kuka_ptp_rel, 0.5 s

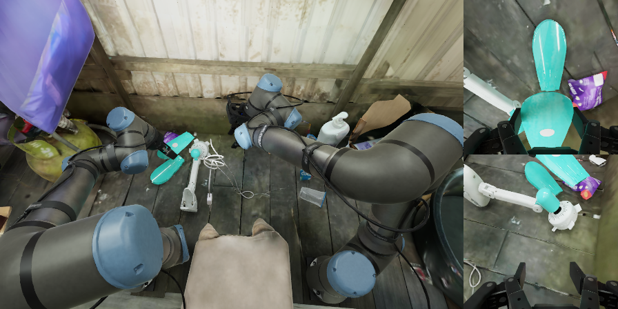R joints -52 -108 -102 -50 114 -64, 492 23 151, -13 44 -89, 97 25 -2, 67. L joints -70 -79 -135 -47 73 239, 431 279 146, 24 -20 -95, 64 77 0, 75. Camera -81 -9 983, 52 3 -86, 5 -100 -1

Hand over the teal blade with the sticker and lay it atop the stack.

R: PTP_REL {A1 -0.63, A2 0.74, A3 -0.29, A4 -0.73, A5 0.10, A6 -0.69}
R: GRIP(66.6)
L: PTP_REL {A1 4.11, A2 0.36, A3 -4.32, A4 3.91, A5 -1.52, A6 2.07}
L: GRIP(35.3)
